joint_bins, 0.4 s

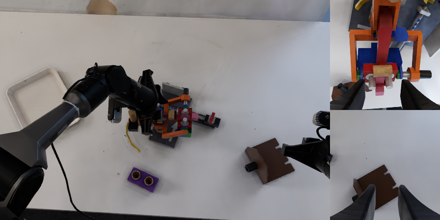R joints -10 50 -47 0 55 0, 228 -311 248, 59 -6 -80, -10 -100 0, 24. L joints -30 103 -77 -31 51 -104, 337 27 156, 13 -50 -86, 99 7 11, 39. Camera -1 -14 873, 43 4 -90, 6 -100 -2

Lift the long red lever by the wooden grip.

128 128 128 127 128 128 59 125 134 129 126 120 130 103
